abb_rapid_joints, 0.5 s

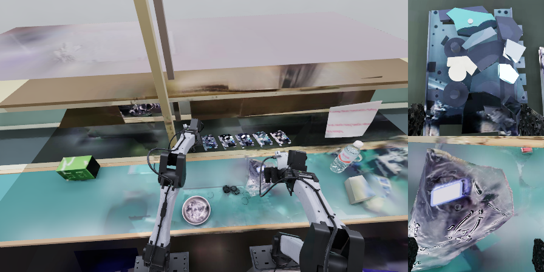R joints -16 67 42 -28 -9 -14, 304 -293 133, 61 -2 -79, 0 -100 3, 93. L joints -16 150 131 -40 -15 -24, 611 104 33, 54 11 -83, 21 -98 1, 78. Camera -118 49 854, 69 -3 -72, -6 -100 -3
T_ROB_R: MoveAbsJ [-16.5,67.1,42.3,-28.2,-9.0,-14.2], vmax, fine, tool0;
T_ROB_R: g_MoveTo 93.4;
T_ROB_L: MoveAbsJ [-15.9,150.4,131.4,-40.1,-14.9,-24.5], vmax, fine, tool0;
T_ROB_L: g_MoveTo 77.8;

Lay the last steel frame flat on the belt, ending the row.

T_ROB_R: MoveAbsJ [-16.5,67.2,42.2,-28.5,-9.0,-14.3], vmax, fine, tool0;
T_ROB_R: g_MoveTo 94.0;
T_ROB_L: MoveAbsJ [-16.0,150.3,130.2,-39.1,-14.8,-24.3], vmax, fine, tool0;
T_ROB_L: g_MoveTo 37.2;
